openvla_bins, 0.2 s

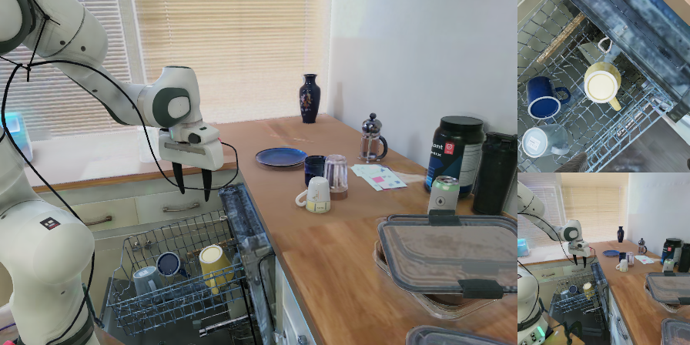R -179 59 972, 5 92 40, 85 17 -50, 83. Camera 494, -3 -92 -38

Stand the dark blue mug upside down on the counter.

124 132 133 128 124 126 255
